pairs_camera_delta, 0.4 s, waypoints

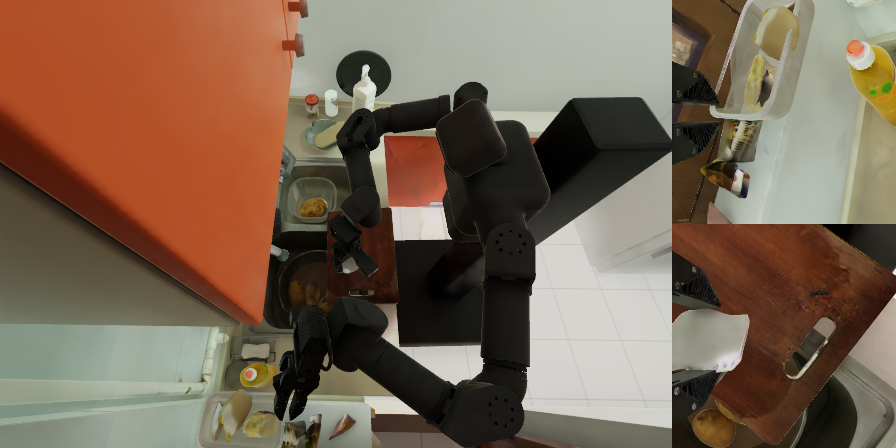R 35 138 1078, 7 46 89, -80 56 -23, 57. L -108 410 681, -26 88 40, 95 16 28, 17. Camera 1120, 0 -46 -89

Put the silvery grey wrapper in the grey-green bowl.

R: position x=+17 y=-78 z=+38 rotation rx=-0.2 ry=-2.0 rz=-5.2 grip=-40 | L: position x=+48 y=+4 z=+0 rotation rx=-1.6 ry=+12.6 rz=+10.9 grip=+12
